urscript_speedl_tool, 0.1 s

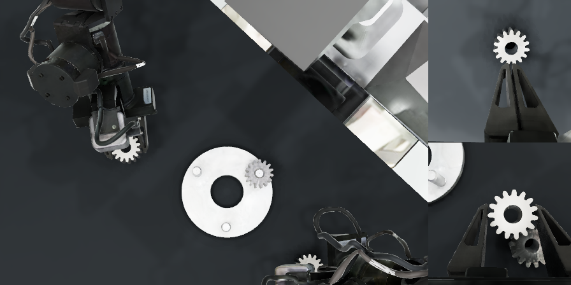R -124 792 113, 13 72 -68, -98 1 -18, 42. L 150 784 -61, -26 97 -1, -3 0 100, 0. Camera 855, 0 99 15, 100 0 0

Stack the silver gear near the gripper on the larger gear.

speedl(in_tool([-0.003, 0.006, -0.001, 0.00, 0.00, 0.00]), a=5) # right
rq_move(255) # right
speedl(in_tool([0.000, 0.000, 0.000, 0.00, 0.00, 0.00]), a=5) # left
rq_move(255) # left
